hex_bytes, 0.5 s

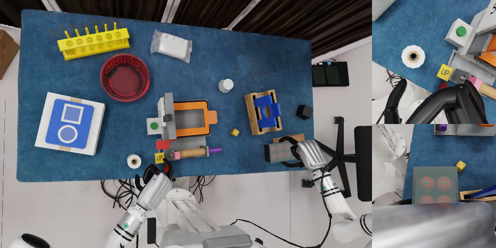R 589 816 -47, -55 84 -1, -9 -4 100, 69, tips -14 86 132, -28 142 148, -26 72 85, -38 80 64, -56 81 57. L 93 801 -94, 5 95 30, 83 -21 52, 91, tips 31 77 130, 47 157 138, 41 79 83, 54 82 67, 68 86 54. Camera 949, 25 97 6, 97 -25 0

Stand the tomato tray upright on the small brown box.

4BB82F62988D7A67DA8A68008008008008008008008008008008008008008008008C880E735791A819B4004800800800800800800800800800800800800800800800
